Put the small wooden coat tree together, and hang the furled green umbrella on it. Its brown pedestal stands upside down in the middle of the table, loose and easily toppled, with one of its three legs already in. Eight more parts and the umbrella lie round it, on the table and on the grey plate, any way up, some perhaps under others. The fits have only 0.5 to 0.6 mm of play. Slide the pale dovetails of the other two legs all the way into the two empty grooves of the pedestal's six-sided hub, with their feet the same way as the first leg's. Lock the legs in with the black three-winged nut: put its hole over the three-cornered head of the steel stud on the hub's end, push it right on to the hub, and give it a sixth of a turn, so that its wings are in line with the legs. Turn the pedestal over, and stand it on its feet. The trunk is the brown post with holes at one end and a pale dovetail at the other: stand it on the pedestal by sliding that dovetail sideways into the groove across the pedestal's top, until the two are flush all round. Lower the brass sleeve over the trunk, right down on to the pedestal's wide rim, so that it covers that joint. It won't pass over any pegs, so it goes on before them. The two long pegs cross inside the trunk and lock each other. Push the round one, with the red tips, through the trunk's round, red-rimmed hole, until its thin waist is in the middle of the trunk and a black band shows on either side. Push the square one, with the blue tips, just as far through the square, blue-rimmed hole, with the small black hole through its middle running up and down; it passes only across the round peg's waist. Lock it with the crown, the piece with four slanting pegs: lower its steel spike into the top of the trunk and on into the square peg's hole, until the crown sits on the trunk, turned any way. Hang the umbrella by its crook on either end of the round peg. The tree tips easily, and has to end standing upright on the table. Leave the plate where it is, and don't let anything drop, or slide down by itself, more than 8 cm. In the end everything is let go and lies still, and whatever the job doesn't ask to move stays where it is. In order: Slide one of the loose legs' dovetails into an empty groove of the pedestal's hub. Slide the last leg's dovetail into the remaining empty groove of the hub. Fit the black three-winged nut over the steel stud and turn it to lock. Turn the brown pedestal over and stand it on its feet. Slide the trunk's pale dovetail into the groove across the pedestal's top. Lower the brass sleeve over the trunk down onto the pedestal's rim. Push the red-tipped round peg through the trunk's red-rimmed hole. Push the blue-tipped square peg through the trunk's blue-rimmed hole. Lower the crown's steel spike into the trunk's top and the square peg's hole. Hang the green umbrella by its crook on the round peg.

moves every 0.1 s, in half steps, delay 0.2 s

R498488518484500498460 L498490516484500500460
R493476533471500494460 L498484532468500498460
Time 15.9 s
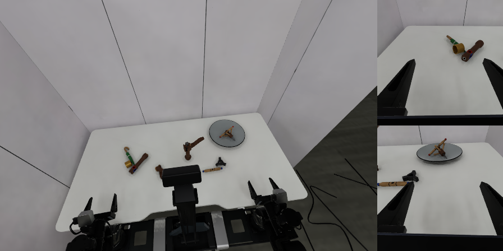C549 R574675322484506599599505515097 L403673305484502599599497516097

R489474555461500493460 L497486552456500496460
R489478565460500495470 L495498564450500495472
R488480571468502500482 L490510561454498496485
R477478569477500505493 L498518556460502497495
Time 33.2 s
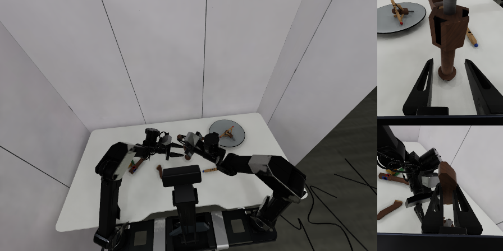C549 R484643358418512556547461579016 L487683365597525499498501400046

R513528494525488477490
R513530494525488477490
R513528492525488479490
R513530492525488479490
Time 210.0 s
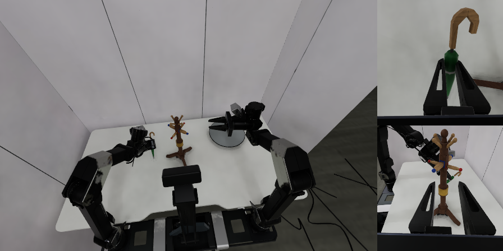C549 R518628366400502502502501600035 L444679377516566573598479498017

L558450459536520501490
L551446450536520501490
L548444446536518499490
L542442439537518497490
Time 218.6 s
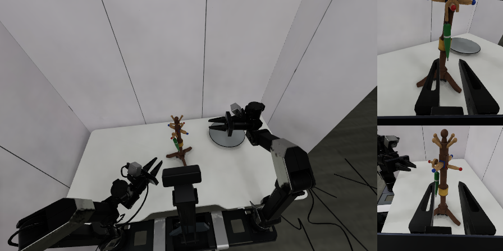C549 R518628366400502502502501600035 L463652336553497585584487447029

hold
hold
hold
hold
hold
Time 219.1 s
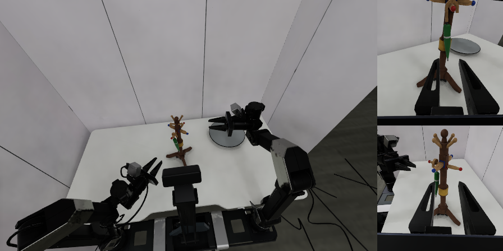C549 R518628366400502502502501600035 L463652336553497585584488447029

hold
hold
hold
hold
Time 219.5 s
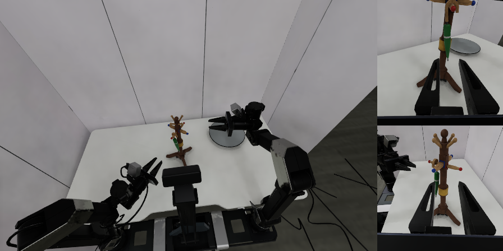C549 R518628366400502502502501600035 L463652336553497585584488447029

hold
hold
hold
hold
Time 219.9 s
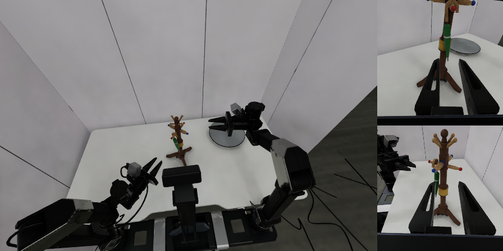C549 R518628366400502502502501600035 L463652336553497585584488447029

hold
hold
hold
hold
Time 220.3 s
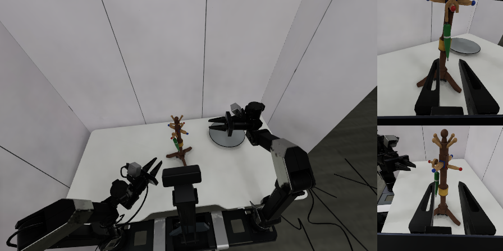C549 R518628366400502502502501600035 L463652336553497585584488447029

done
